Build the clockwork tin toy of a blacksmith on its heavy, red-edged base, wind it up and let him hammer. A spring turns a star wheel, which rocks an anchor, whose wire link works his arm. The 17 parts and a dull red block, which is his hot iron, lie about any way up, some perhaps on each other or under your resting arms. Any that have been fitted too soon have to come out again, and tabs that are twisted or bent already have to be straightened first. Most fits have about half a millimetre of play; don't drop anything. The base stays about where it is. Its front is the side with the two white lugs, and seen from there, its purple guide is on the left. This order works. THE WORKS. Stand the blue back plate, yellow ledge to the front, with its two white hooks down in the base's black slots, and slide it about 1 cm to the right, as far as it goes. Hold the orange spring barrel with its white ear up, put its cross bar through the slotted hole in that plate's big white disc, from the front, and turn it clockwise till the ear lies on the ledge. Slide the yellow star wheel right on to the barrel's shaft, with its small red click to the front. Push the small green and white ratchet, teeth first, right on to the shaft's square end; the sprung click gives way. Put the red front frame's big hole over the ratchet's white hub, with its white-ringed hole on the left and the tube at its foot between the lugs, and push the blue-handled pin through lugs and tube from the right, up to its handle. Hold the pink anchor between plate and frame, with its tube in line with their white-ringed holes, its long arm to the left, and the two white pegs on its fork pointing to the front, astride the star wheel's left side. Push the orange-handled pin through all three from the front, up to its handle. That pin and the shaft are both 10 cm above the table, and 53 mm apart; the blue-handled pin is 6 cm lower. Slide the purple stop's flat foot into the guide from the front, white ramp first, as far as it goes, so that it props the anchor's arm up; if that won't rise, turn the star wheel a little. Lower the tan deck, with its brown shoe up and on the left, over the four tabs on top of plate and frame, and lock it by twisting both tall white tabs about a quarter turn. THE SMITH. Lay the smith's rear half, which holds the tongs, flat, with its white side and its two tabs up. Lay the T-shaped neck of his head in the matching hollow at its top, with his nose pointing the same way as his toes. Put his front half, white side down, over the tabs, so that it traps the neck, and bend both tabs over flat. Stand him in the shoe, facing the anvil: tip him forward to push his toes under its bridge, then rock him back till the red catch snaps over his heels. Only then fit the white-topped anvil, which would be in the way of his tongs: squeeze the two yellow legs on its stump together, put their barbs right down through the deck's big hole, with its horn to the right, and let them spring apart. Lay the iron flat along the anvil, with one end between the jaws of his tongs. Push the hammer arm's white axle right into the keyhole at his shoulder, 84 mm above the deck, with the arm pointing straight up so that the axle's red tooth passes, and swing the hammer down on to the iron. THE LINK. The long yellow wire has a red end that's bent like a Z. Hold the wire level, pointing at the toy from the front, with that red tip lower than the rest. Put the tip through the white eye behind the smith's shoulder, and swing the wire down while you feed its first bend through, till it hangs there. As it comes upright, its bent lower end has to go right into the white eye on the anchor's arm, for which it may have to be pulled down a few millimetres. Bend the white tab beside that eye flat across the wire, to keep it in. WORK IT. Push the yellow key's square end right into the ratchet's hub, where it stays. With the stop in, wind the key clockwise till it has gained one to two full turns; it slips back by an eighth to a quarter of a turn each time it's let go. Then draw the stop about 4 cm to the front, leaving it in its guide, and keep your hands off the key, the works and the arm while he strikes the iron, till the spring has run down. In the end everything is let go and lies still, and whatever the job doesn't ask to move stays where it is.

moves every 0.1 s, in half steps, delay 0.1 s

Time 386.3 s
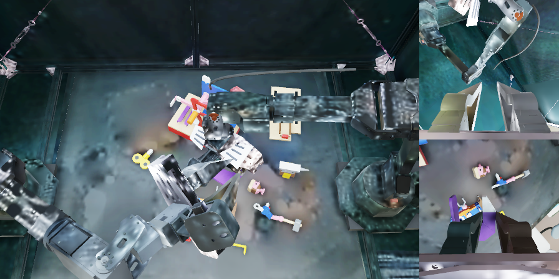C563 R519699330522594476570467437019 L512629303571520567453442567022

L513562510504488513500
L508562514504488510500
L507570516506486511500
L506582517507484516500
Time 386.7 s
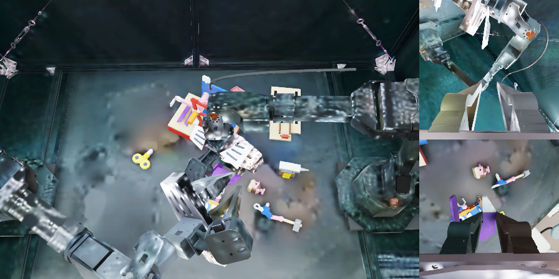C563 R519699330522594476570467437019 L514640303566523571455437563022

L506558517506488511500
L501558518506488511500
L500566520506486511500
L498582521508482514500
